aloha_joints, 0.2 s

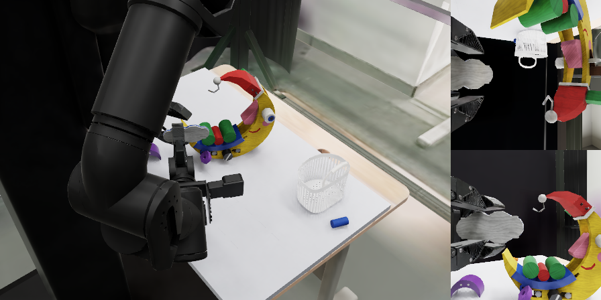R joints 44 -21 18 -97 -67 21 51, 102 1 175, 50 86 1, 0 1 -100, 49. L joints 37 30 -24 -96 76 21 -46, 138 9 177, 50 -87 0, 1 0 100, 68. Camera -320 -720 898, 45 58 -68, 79 -61 0
[0.638, 0.521, -0.421, -1.678, 1.318, 0.361, -0.802, 0.63, 0.773, -0.373, 0.307, -1.692, -1.175, 0.375, 0.891, 0.45]

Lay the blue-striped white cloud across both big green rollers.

[0.629, 0.511, -0.427, -1.678, 1.313, 0.363, -0.789, 0.63, 0.773, -0.373, 0.307, -1.692, -1.175, 0.375, 0.891, 0.06]
